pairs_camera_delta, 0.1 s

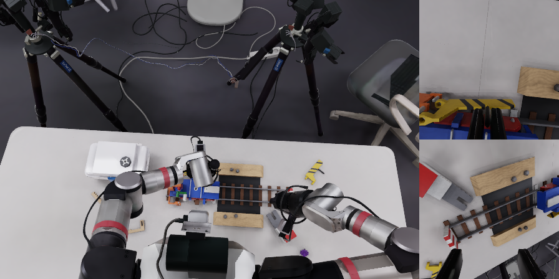R 264 239 1155, -31 21 93, -89 -42 -20, 60. L -33 131 1313, 0 12 99, 100 -5 1, 5. Camera 1358, -1 -37 -93

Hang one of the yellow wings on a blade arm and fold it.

R: grip=+1 | L: position x=-1 y=+0 z=-1 rotation rx=-0.5 ry=+0.1 rz=+0.4 grip=-5
